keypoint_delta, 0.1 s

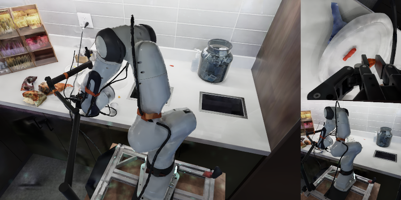R -435 835 807, -51 82 25, -84 -43 -34, 18. Camera 877, 0 71 71, 100 0 0

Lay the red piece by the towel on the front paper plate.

R491511501494497496502501499
